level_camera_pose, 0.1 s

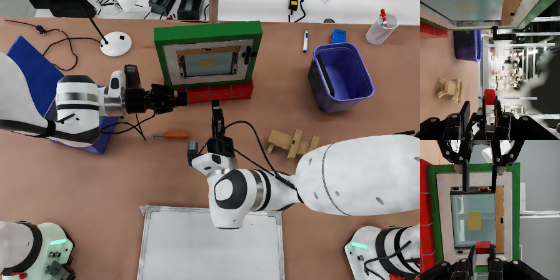R 21 688 393, -9 -1 100, 0 -100 -1, 22. L -77 691 417, 99 7 9, 7 -100 0, 38. Camera 927, 1 93 38, 100 -1 0
R505672348491499600500400499022 L481673354599507509507400500038

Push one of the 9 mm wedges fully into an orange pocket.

R497674356492501600500400501000 L469664353597523505523403497038
